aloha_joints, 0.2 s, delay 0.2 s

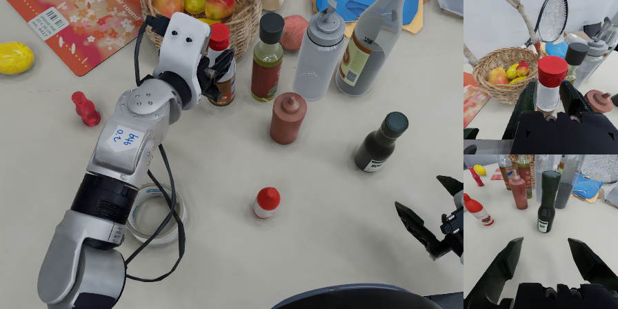R joints -2 -100 55 -22 73 -41 -4, 245 -221 81, 83 35 -43, 39 -92 0, 69. L joints -73 34 -35 31 -50 30 -13, 468 29 153, 74 -58 -33, -61 -79 2, 30. Camera 99 58 668, 37 -4 -93, -12 -99 0
[-1.276, 0.601, -0.610, 0.537, -0.871, 0.515, -0.223, 0.36, -0.037, -1.743, 0.956, -0.383, 1.281, -0.711, -0.074, 0.85]

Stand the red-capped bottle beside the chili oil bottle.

[-1.294, 0.521, -0.646, 0.683, -0.810, 0.418, -0.271, 0.24, -0.037, -1.743, 0.956, -0.383, 1.281, -0.711, -0.074, 0.86]
